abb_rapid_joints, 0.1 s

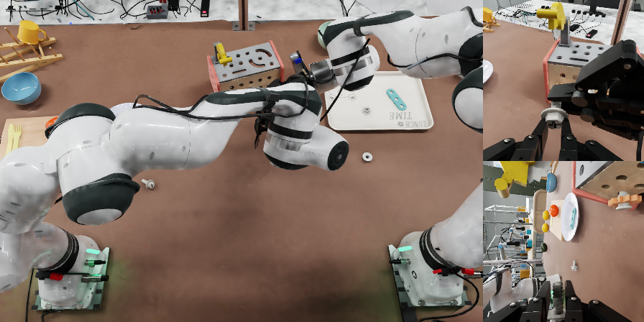R joints 25 18 4 -124 93 117 -55, 424 -38 211, -17 93 -33, 15 -30 -94, 20. L joints -77 41 4 -80 51 97 -123, 383 -52 205, 71 42 -57, 50 -87 -2, 19. Camera -188 -2 1049, 44 2 -90, -1 -100 -2
T_ROB_R: MoveAbsJ [25.4,17.9,4.5,-123.8,92.6,117.3,-54.5], vmax, fine, tool0;
T_ROB_R: g_MoveTo 20.5;
T_ROB_L: MoveAbsJ [-77.3,40.6,3.6,-80.5,51.3,97.2,-122.8], vmax, fine, tool0;
T_ROB_L: g_MoveTo 19.2;

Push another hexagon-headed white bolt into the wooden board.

T_ROB_R: MoveAbsJ [25.4,17.9,4.4,-123.8,92.6,117.2,-54.5], vmax, fine, tool0;
T_ROB_R: g_MoveTo 44.9;
T_ROB_L: MoveAbsJ [-77.3,40.4,3.6,-80.7,51.3,97.3,-122.9], vmax, fine, tool0;
T_ROB_L: g_MoveTo 0.0;
